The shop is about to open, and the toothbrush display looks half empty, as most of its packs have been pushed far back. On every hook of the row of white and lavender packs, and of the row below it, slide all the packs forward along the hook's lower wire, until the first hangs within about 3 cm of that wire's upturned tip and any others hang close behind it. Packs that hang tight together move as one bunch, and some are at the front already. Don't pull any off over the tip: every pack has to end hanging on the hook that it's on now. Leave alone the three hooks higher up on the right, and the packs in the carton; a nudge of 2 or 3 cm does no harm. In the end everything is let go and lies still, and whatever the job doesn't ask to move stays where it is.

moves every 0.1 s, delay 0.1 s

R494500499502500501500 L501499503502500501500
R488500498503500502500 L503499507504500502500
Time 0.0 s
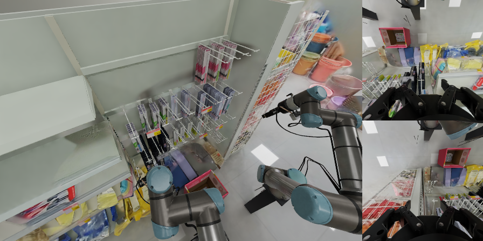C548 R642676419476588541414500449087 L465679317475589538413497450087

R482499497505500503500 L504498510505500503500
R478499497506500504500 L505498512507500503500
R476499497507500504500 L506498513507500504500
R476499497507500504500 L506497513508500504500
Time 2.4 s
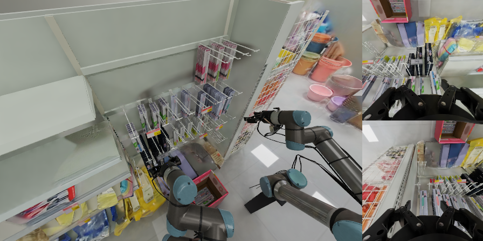C548 R608674414461563567414500450087 L473676336460564566414498449087

R475500496507500504500 L506497513508500504500
R475500496507500504500 L507497513508500504500
R475499496507500504500 L507497513508500504500
R475499496507500504500 L507497514508500504500
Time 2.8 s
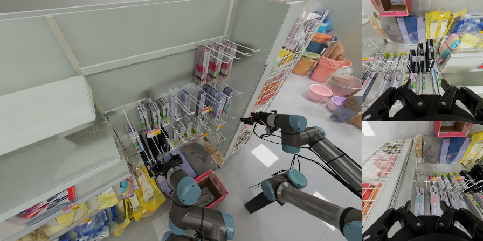C548 R602674413459558571414500450087 L475676339458558569414498449087

R475499496507500504500 L506497514508500504500
R476499496507500504500 L506497513508500504500
R476499496507500504500 L506497513508500504500
R476499496507500504500 L506498513507500504500
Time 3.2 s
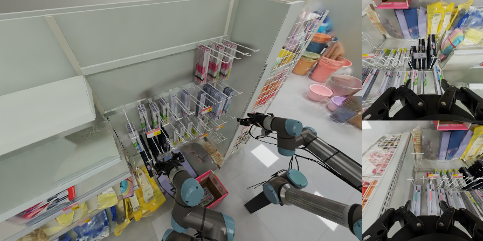C548 R596673412457552574414500449087 L476675342456552573414499449087

R476499496508500504500 L506498513507500504500
R475499496508500505500 L507498514507500504500
R475500496508500505500 L507498514507500504500
R475500496507500505500 L507497514508500504500
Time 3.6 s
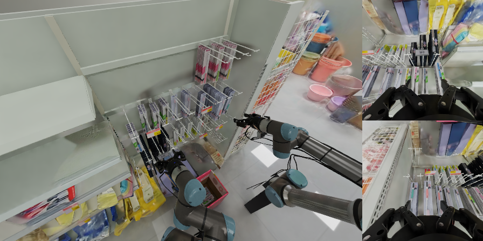C548 R590673411455545577414500449087 L478674345454546576414499449087

R475500496507500504500 L506497513508500504500
R476499496507500504500 L506497513508500504500
R482499497505500503500 L505498510506500503500
R483499497505500503500 L505499509505500503500
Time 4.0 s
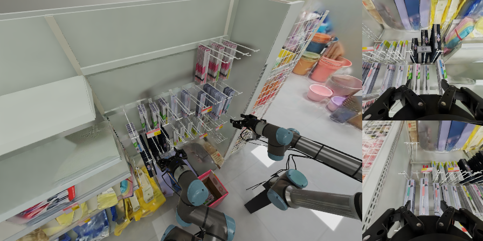C548 R584673410454539579414500449087 L479673348453540579414499449087

R484500497504500503500 L504499509505500503500
R484500497505500503500 L504499509505500503500
R484500497505500503500 L504498509505500502500
R485500497504500503500 L504498508504500502500
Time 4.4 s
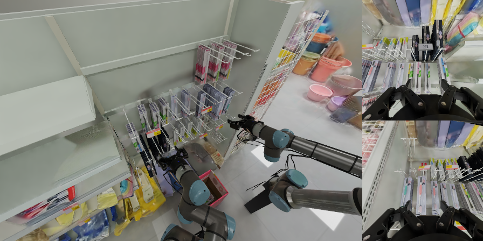C548 R580673409453535581414500449087 L480673350452535580414499449087

R486500498504500502500 L504499507504500502500
R488500498503500502500 L504499507504500502500
R489500498503500502500 L503499506503500502500
R490499498503500502500 L503499506503500502500
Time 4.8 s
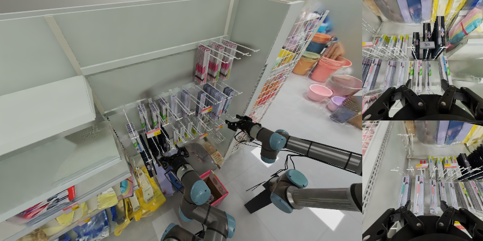C548 R577673409452532582414500449087 L481673352452532582414500449087

R491498499503500502500 L503499505503500502500
R491498499503500501500 L502499505503500502500
R492498499 L502499504
R493498499502500501500 L502500504
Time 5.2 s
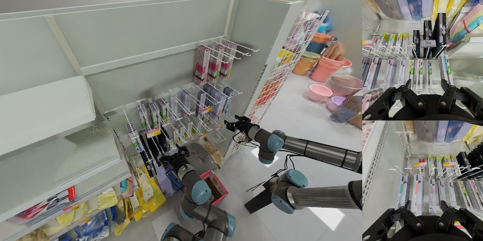C548 R575673408452529582414500449087 L482672353451529582414500449087

R494498499 L502500503
R494498499502500501500 L502500503502500501500
R495498499 L502500503
R495498500502500501500 L501500503
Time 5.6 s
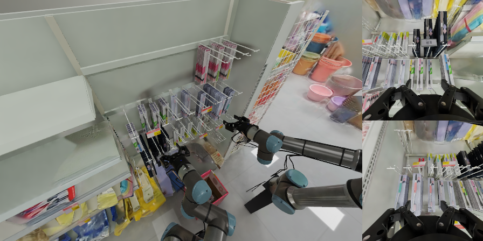C548 R574673408451528583414500449087 L482672354451527583414500449087

R495499500 L501500503
R495499500 L501500502
R495499500502500501500 L501499502501500501500
R496498499 L501499502
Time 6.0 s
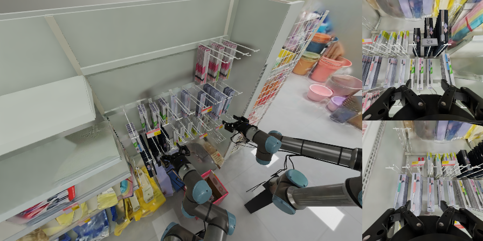C548 R573673408451527583414500449087 L482672355451527583414500449087

R496498499 L501499502
R496498499502500501500 L501500503502500501500
R496498500 L501500503
R496498500 L502500503
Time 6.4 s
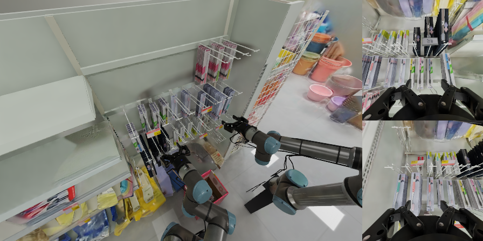C548 R572673408451525583414500449087 L482672355450525583414500449087

R497498500 L501500502
R498499500
R498499500
hold
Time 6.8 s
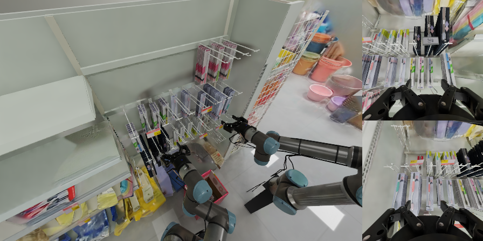C548 R571673408451525584414501449087 L483672356450525583414500449087

hold
hold
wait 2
R499504501500500501472 L501501502500500500472
R498511502500500501472 L502502504500500500472
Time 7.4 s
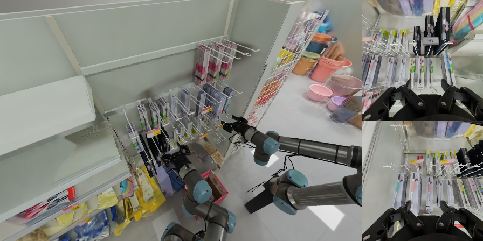C548 R571672408451525584414501449087 L483672356450524583414500449087

R497517502500500501472 L503503505501500500472
R496522502 L504504507
R496524502500500500479 L504504507501499501482
R495525502500500500495 L504504508
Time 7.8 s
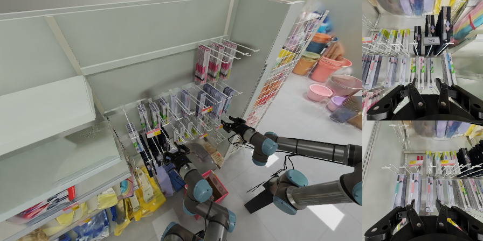C548 R570676408451524584414500449059 L483673357450524583414500449059

R495526502 L504504508
R496522502 L503504507
R497522502 L503504507
R497523502 L503504507
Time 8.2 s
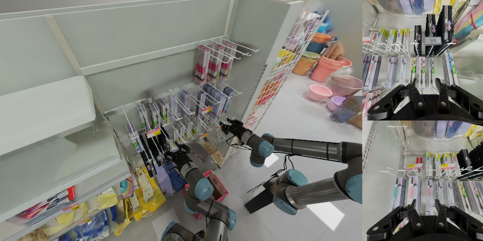C548 R568681409451524584414500449059 L484674359449523583415500448059

R496524502501500500500 L503503507
R496525503 L503503507501499500500
R496525503 L503503507
R496526503 L503503508
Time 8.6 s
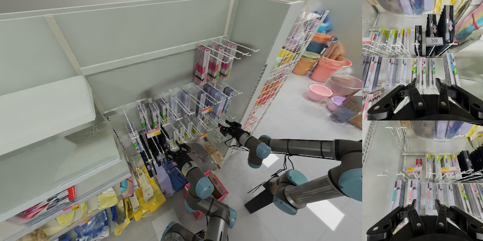C548 R567686410451523584414500449059 L485675361449523583415499448059

R496526502 L504503508
R497522502 L504502507
R496522502 L504502507
R496522502 L504502507501499500500
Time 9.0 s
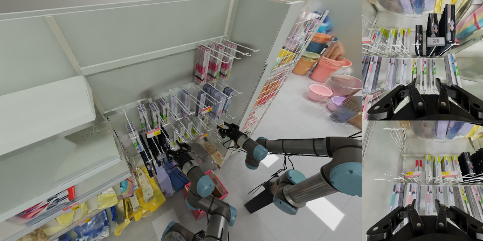C548 R566692410451522584414500449059 L486676362449523583415500447059

R496524502 L504502508
R496525502500500500500 L504503508
R496525502 L504503508
R496526502 L504503508501499500500
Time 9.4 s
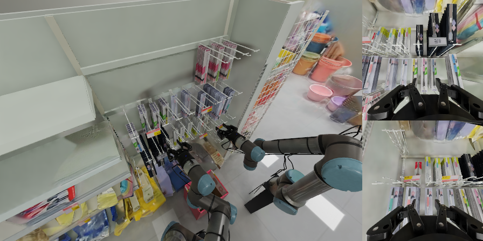C548 R565698411451522584414500449059 L487677364448522582415500447059

R496526502 L504503508
R497522502501500500500 L503502507
R498522500 L503502507
R499522498 L503502507501499500500
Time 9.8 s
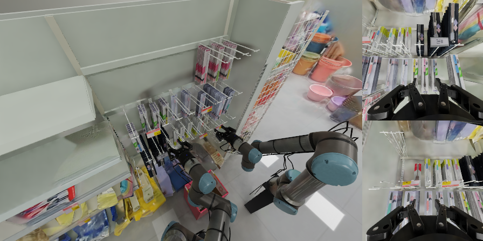C548 R564703412451522584414500449059 L487678366447522582416500446059

R499523497 L503502508
R500525496 L503503508
R500525495 L504503508
R500526495 L504503508501499500500
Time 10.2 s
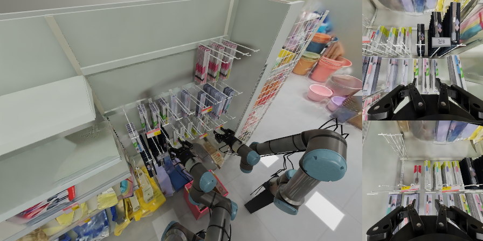C548 R564708411451521584414500449059 L488679368447521582416500446059

R500526494500500501500 L504503508
R500522495 L504502507
R500522496 L503502507
R499522497 L503502507501499500500
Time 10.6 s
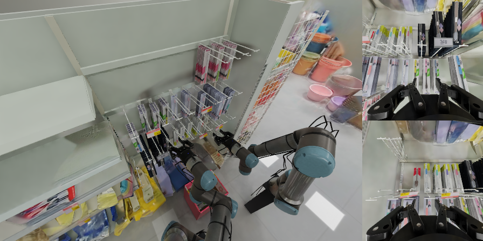C548 R563713410450521584414500449059 L489680369446521582416500445059

R499523498 L504502508
R498524499 L504503508
R498525499 L504503508
R498526499 L504503508501499500500
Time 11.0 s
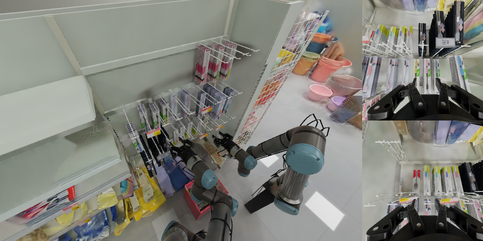C548 R563718410450520584414500449059 L490681371446520581417500445059

R498526499501500500500 L504503508
R499522499 L503502507
R498521500 L503502507
R497521502 L504502507500499500500
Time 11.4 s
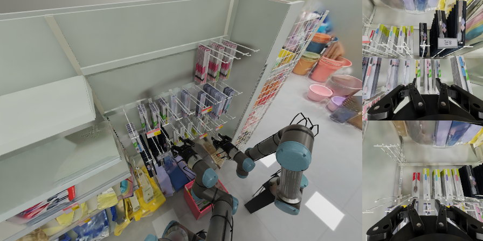C548 R562725409450520584414500449059 L491682373445520581417500444059

R495522503 L504503508
R495523504 L504503508501499500500
R494523504 L504503509
R494524504 L504503509
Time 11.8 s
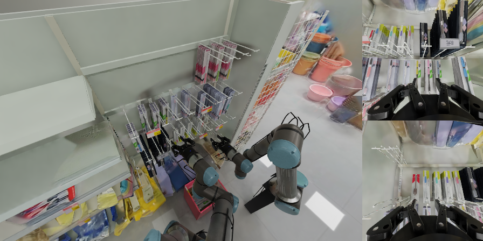C548 R561729410450520585414500449059 L491683375445520581418500443059

R494524504 L504503509501499500500
R496520504 L503502507
R495519505 L503502507
R495519506501500500500 L503502507
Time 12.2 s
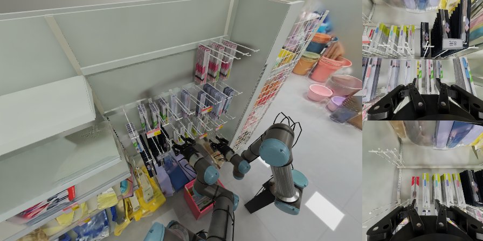C548 R560735411450520585414500449059 L492684377444519581418500443059

R494520507 L504503507501499500500
R493521508 L504503508
R492522508 L504503508
R492522509 L504503508
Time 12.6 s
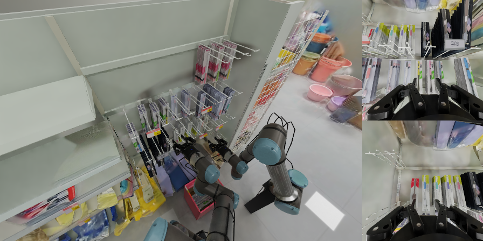C548 R558739413450519585414500449059 L493685378443519580418500442059

R493522509 L504503508501499500500
R494519508 L504503507
R495518507 L503502507
R495516505 L503502506
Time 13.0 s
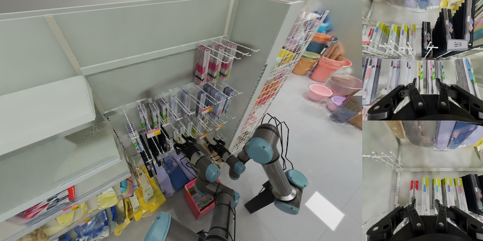C548 R556744415450519585414500449059 L494686380443518580419500442059

R495515505500500500500 L503502506
R496514504 L503501506
R496514504 L503501505500499500500
R497513504 L502501505
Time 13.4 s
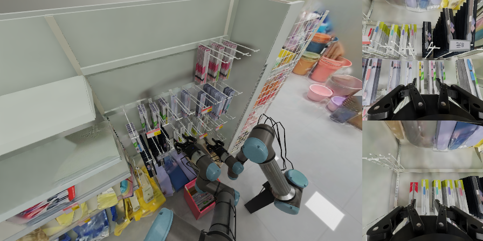C548 R555748416450518585414500449059 L494687381443518580419500442059

R497512503501500500500 L502501504
R498510503 L502501504
R498509503 L502501504
R498508502 L502501504
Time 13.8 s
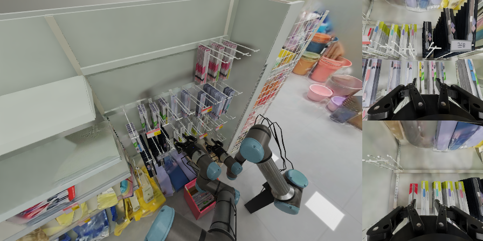C548 R554750416450518585414500449059 L495687382442518579419500441059

R498508502 L502500503
R499507502 L501500503
R499507502 L501500502501499500500
R499506502 L501500502
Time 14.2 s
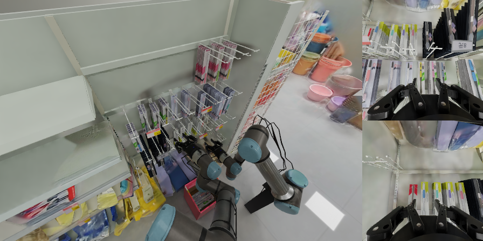C548 R554752417450518585414500449059 L495688383442518579419500441059

R499505502 L501500502
R499505502 L501499502
R499505502 L501499502
R499505501 L501499502
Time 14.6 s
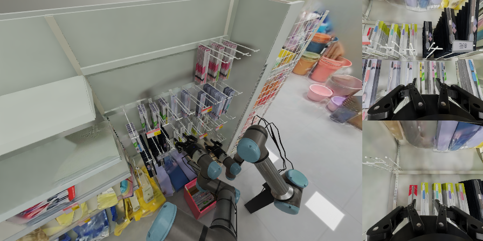C548 R553753417450518585414500449059 L495688383441518579420500440059

R500504501 L501500502
R500504501 L501500502
R500504501 L501500502
R499504502 L501500502
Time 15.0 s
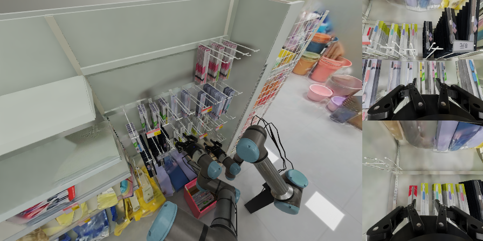C548 R553754417450518585414500449059 L495688383441518579420500440059

R499505502 L501499502
R499505502 L501499502
R500504501 L501499502
R500503501
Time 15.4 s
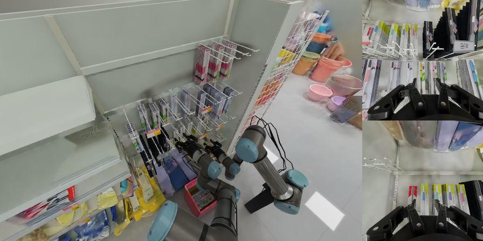C548 R553755418450518585414500449059 L495688384441518579420500440059

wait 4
R498500504 L497499505
R495500508 L494500510
R493500512 L491500515
R491500515 L488500518
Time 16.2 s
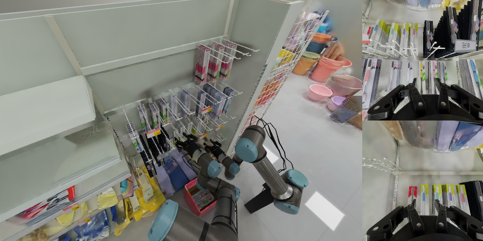C548 R552755419450518585414501449059 L495688385441518579420500440059

R490500516 L487500520
R490500517 L487500520
R490500517 L487500521
R491501514 L489500517
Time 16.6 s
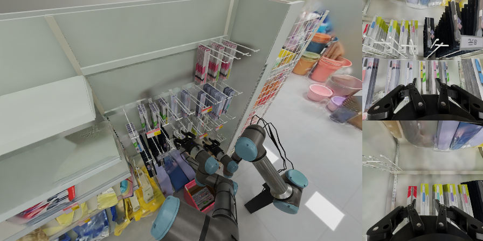C548 R550755423450518585414501449059 L492688390441518579420500440059

R491501514 L489500517
R491501514 L489501518
R491500515 L488501519
R490500516 L487501520
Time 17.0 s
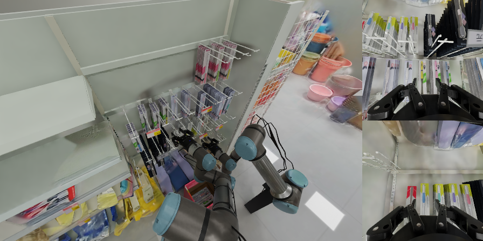C548 R548755426450518585414501449059 L489688395441518579420500440059

R490500517 L487500520
R490500517 L487500521
R490501517 L487500521
R491501514 L489500517
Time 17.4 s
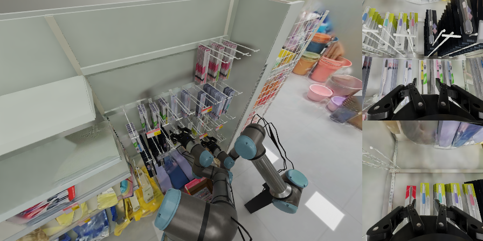C548 R545755430450518585414501449059 L486688400441518579420500440059

R491501514 L489501517
R491501514 L489501518
R490500515 L488501519
R490500516 L487500520
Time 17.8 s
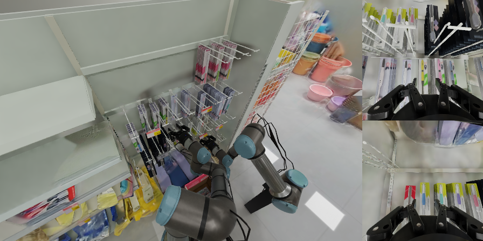C548 R543755434450518585414501449059 L483688404441518579420500440059

R490500517 L487500520
R490500517 L487500520
R490501516 L487501520
R491501514 L489501517
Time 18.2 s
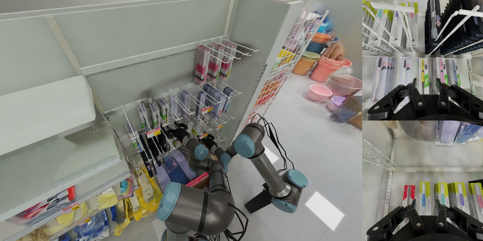C548 R541755438450518585414501449059 L480688409441518579420500440059

R492501513 L490501516
R493501512 L491501515
R493500511 L491501514
R493500510 L492501513
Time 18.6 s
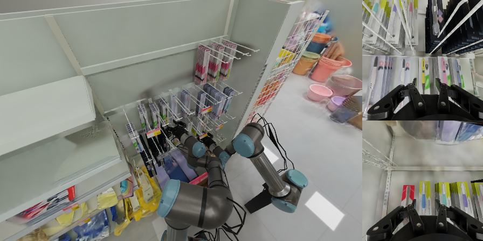C548 R539755441450518585414501449059 L478688413441518579420500440059

R494500510 L492501512
R494500509 L493501511
R495501508 L494501510
R496501507 L494501509
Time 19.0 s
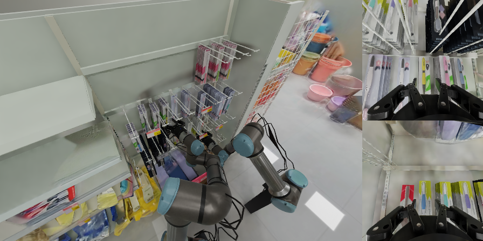C548 R537755443450518585414501449059 L476688416441518579420500440059

R496501506 L495501508
R496501506 L495501508
R497500505 L496501507
R497500505 L496501506
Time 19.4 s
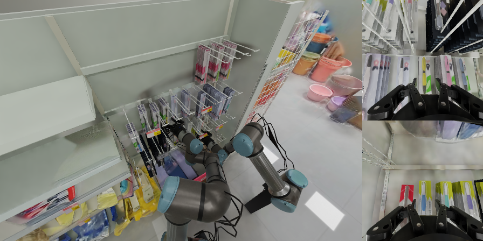C548 R536755445450518585414501449059 L475688418441518579420500440059

R497500504 L496501505
R497500504 L497501505
R498501504 L497501504
R498501503 L497501504
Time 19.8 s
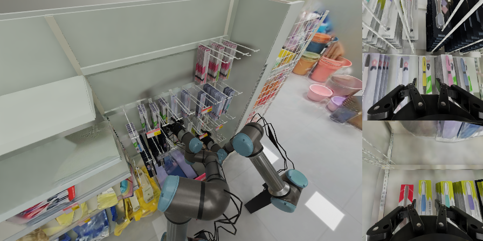C548 R536755446450518585414501449059 L474688419441518579420500440059

R498501503 L497501504
R498501503 L497501504
R498500503 L498501504
R498500503 L498501504
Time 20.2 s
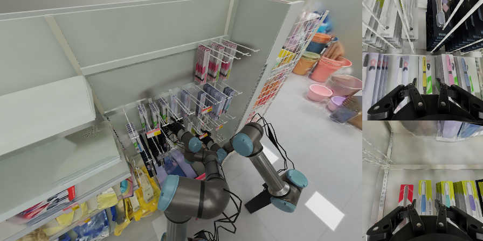C548 R535755447450518585414501449059 L474688420441518579420500440059

R498500503 L498501503
R498500503 L498501503
R498501503500500501461 L497501503500500501460
R498501503500500501461 L497501503500500501460
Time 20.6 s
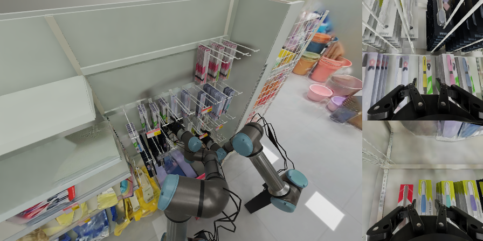C548 R535755447450518585414500449059 L473688421441518579420500440059

R499501502500500501461 L498501503500500500460
L499500502
R500500501500500500468 L499500501500500500471
R500500501500500500476 L499500501500500500474
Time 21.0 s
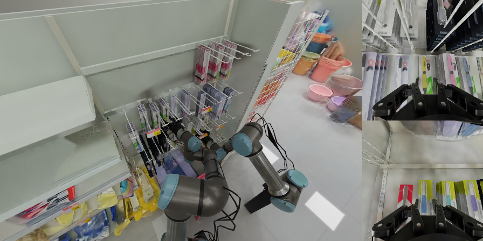C548 R534755448450517585414500449044 L473688421441517579420500440045

R500500501500500500476 L499501500500500500474
R500500500500500500476 L500501500500500500474
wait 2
R500499498 L501499498
R501497496 L502498496
R503497493 L505498491
R505497490 L508498486
R507498488 L510498483
R508498487 L512499480
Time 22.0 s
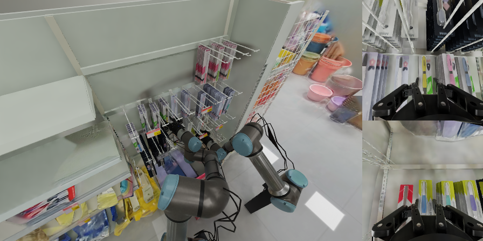C548 R535755446450517585414500449044 L474688419441517579420500440045

R508498486 L512499479
R509498486 L513499478
R508498486 L512499478
R509498486 L513499478
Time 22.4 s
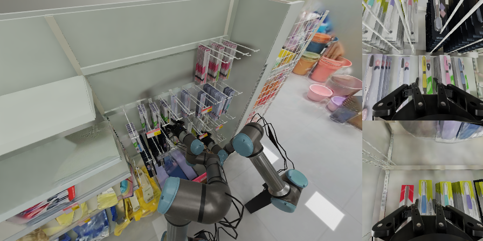C548 R537755443450517585414500449044 L477687414441517579420500440045

R508498486 L513500478
R509498485 L513500478
R508498485 L513500478
R509498485 L512500478
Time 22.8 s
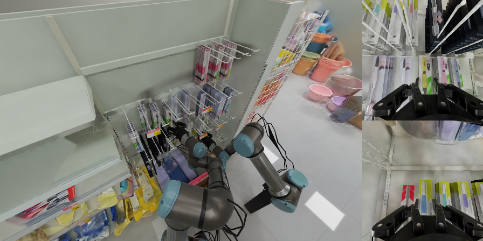C548 R539755440450517585414500449044 L480688409441517579420500440045

R508498486 L512499478
R508498486 L512499478
R508498486 L512499478
R509498486 L513500478
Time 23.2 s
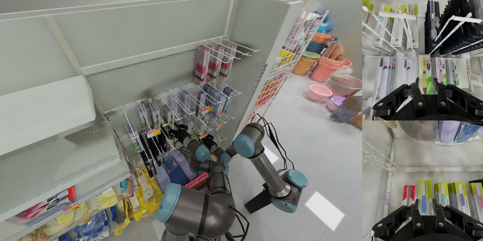C548 R541755437450517585414500449044 L483687404441517579420500440045

R509498486 L513500478
R509498486 L513500478
R509498485 L513500478
R508498485 L513500478
